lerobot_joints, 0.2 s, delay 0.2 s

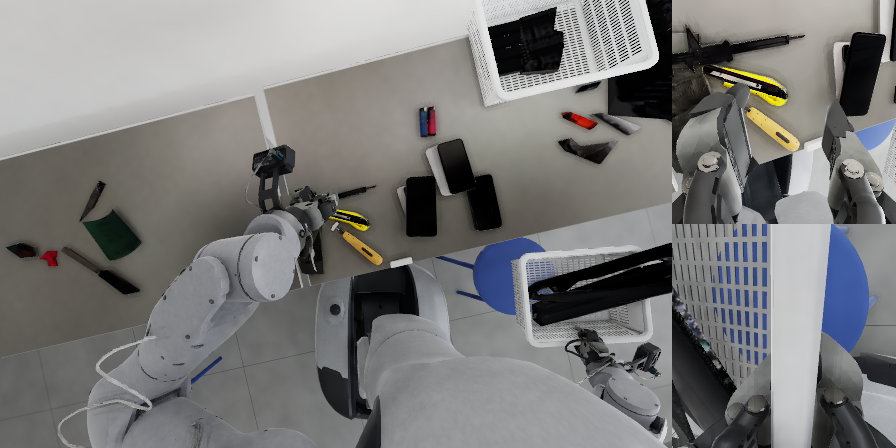R joints -138 -99 140 -103 -18 10 32, -22 -527 -46, 36 -34 -87, -93 -10 -35, 6. L joints 78 -32 -83 -137 11 55 -68, 349 208 251, 42 -31 -85, 13 -91 39, 43. Camera 295 163 768, 1 4 -100, -1 -100 -4
{"right_j1.pos": -137.8, "right_j2.pos": -98.6, "right_j3.pos": 140.3, "right_j4.pos": -103.3, "right_j5.pos": -18.0, "right_j6.pos": 9.9, "right_j7.pos": 32.0, "right_grip.pos": 5, "left_j1.pos": 78.4, "left_j2.pos": -32.1, "left_j3.pos": -83.0, "left_j4.pos": -137.1, "left_j5.pos": 11.4, "left_j6.pos": 54.7, "left_j7.pos": -68.5, "left_grip.pos": 36}

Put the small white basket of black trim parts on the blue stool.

{"right_j1.pos": -129.6, "right_j2.pos": -95.2, "right_j3.pos": 137.7, "right_j4.pos": -88.8, "right_j5.pos": -20.1, "right_j6.pos": 5.9, "right_j7.pos": 26.3, "right_grip.pos": 0, "left_j1.pos": 78.4, "left_j2.pos": -32.1, "left_j3.pos": -83.0, "left_j4.pos": -137.1, "left_j5.pos": 11.4, "left_j6.pos": 54.7, "left_j7.pos": -68.5, "left_grip.pos": 35}
